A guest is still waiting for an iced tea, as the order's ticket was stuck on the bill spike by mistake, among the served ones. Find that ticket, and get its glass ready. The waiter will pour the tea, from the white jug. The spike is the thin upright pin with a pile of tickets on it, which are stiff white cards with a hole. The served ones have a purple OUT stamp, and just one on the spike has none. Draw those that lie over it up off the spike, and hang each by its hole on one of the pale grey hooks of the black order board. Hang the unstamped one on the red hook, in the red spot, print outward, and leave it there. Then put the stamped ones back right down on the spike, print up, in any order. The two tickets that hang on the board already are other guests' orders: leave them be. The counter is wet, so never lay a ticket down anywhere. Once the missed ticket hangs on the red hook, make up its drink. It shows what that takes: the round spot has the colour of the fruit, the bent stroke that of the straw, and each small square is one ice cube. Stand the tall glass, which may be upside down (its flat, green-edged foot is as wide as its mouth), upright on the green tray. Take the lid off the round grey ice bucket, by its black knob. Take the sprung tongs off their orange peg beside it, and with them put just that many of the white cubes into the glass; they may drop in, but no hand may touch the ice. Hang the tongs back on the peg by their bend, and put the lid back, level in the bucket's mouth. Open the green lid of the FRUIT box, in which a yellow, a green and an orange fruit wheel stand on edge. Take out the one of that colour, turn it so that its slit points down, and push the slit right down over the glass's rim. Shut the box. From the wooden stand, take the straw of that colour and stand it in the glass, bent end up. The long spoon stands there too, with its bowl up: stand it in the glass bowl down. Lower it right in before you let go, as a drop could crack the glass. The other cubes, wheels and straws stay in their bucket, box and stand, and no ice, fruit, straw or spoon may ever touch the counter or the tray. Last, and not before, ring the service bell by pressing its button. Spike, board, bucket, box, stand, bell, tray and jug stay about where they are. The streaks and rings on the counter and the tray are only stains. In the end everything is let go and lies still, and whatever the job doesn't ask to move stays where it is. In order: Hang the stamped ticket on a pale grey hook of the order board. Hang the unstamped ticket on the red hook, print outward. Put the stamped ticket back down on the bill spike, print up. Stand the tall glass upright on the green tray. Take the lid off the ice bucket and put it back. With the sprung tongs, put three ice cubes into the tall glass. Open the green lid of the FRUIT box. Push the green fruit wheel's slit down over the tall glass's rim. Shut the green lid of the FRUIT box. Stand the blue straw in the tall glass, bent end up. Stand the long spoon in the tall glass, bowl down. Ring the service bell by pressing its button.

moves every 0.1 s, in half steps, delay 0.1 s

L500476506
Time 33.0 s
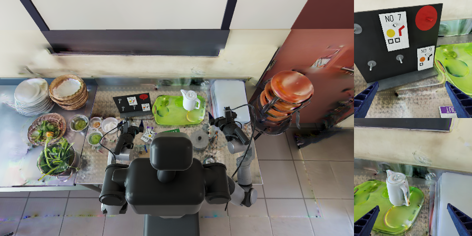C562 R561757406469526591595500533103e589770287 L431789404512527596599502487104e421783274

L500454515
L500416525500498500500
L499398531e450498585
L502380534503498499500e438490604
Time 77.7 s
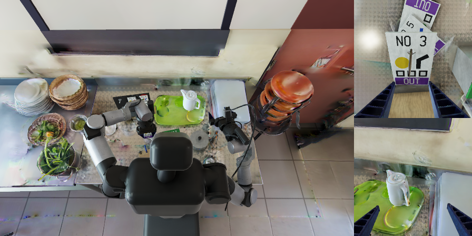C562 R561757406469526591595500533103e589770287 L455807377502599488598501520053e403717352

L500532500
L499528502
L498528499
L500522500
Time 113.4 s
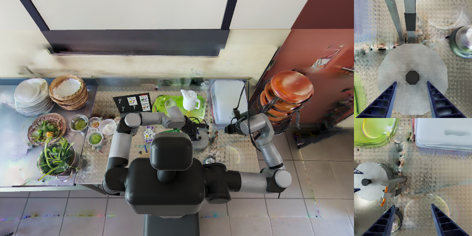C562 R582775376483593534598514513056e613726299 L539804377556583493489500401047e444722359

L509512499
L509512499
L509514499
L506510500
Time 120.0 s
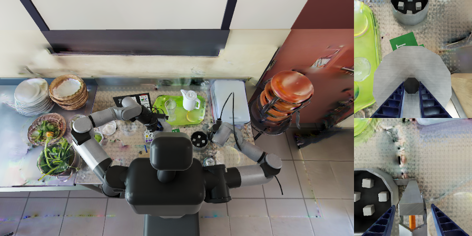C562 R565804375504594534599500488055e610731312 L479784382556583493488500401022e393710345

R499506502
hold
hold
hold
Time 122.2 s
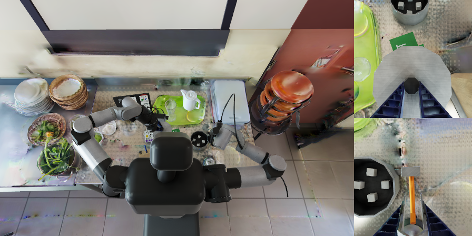C562 R564798367504594534599500487032e612726309 L479784382556583493488500401022e393710345

R448462479500478500500
R437460507502478501500
R436468522502482501500
R435472527500482500500
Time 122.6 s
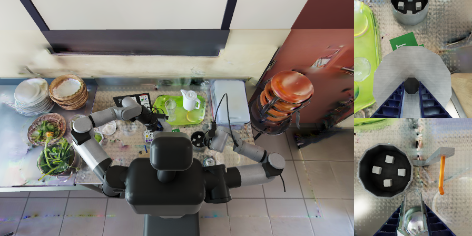C562 R554792364500594534600501499032e610726314 L479784382556583493488500401022e393710345

R459482518501488498500
R464506516501502498500e477504547
R464522514500512500500e472508550
R462524513500508500500
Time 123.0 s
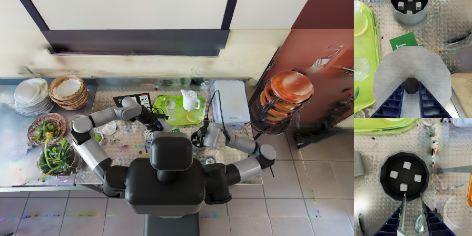C562 R544791368499594535600500502032e604731326 L479784382556583493488500401022e393710345

R472520510498508499500
R483512507
R494514505e498478512
R499518502e505472506
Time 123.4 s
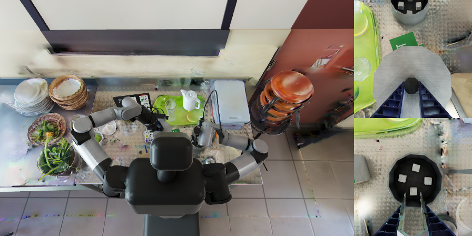C562 R539795370500594534600501498032e599735332 L479784382556583493488500401022e393710345

R503518499501502498500
R500516500
R500514500
R501514498e501490503
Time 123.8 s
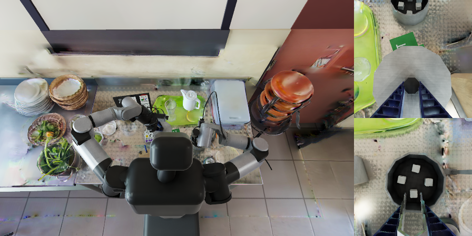C562 R539798371501594535600500497032e600732333 L479784382556583493488500401022e393710345

R499516497e501486504
R502512501
R502506501
hold
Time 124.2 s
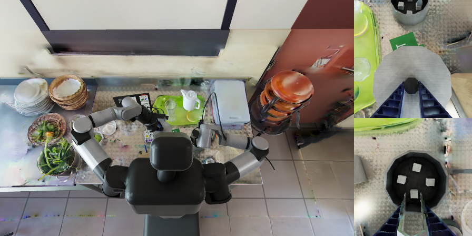C562 R539800370501594534600500497032e600731333 L479784382556583493488500401022e393710345

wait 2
R500512500500502500500
R501522498
R499526496
R501516496
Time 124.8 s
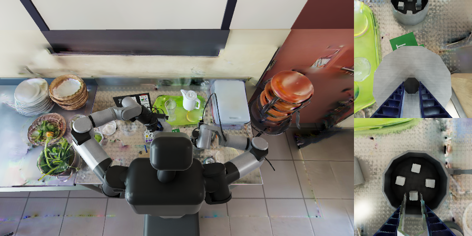C562 R539803371501594535600500496032e600733333 L479784382556583493488500401022e393710345

R499512497
R498512499
R499516497
R501516498
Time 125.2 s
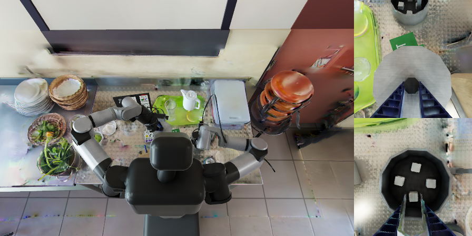C562 R539806370501594535600500496032e600734332 L479784382556583493488500401022e393710345

R499514497e496498505
R498510499e498496506
hold
hold
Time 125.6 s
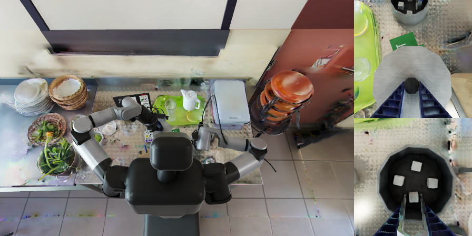C562 R539808370501594534600500496032e599734332 L479784382556583493488500401022e393710345

hold
hold
R500500500500502500492
R500500500500502500492
R500500500500500500495
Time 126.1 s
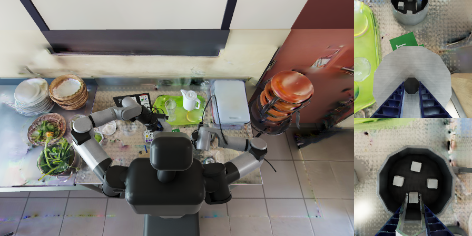C562 R539808370501594534600500496028e599734332 L479784382556583493488500401022e393710345

hold
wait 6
R500478500
R500454500
R495422509
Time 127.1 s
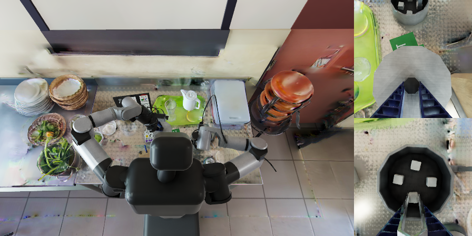C562 R539806370501594534600500496027e599732333 L479784382556583493488500401022e393710345

R490404512503498499500
R468408540504490499500
R451422562502484501500
R442430570501484503500
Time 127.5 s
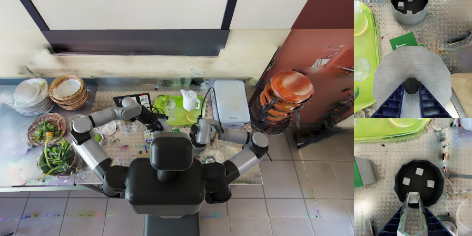C562 R535789374500594534600500501027e596725339 L479784382556583493488500401022e393710345

R442432572502484501500e448454553
R440436571500484500500e444448551
R440440575502484501500
R446452565502486501500
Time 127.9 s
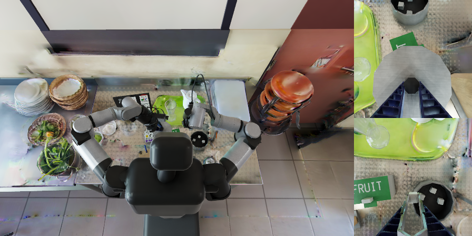C562 R523776389495594534599500514027e585718349 L479784382556583493488500401022e393710345

R454464552500488500500
R457468549498488499500e455464523
R457470549500488500500e453462521
R458470554502488501500
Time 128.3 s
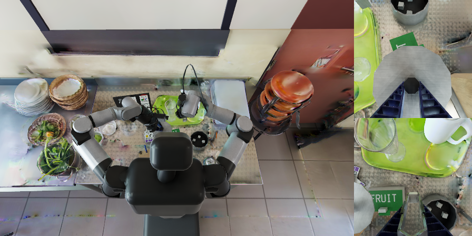C562 R513768400492594533597500524027e575713355 L479784382556583493488500401022e393710345

R455476551500488500500
R454478552500488500500
R453480554500488500500
R455480555500488500500e437474514
